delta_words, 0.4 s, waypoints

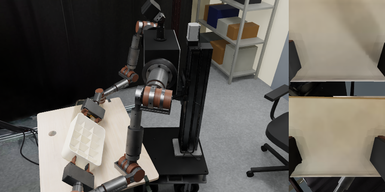R -327 1013 1205, -8 11 -99, 71 71 2, 69. L -315 1009 886, -13 11 99, -71 -70 -2, 71. Base. Camera 1153, 0 56 83, 100 0 0

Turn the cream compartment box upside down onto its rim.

R right 9 up 13 near 4 tipnear 3 ccw 4 tipleft 17 L right 12 up 11 near 3 tipaway 1 cw 3 tipleft 16 open 1 B500500497
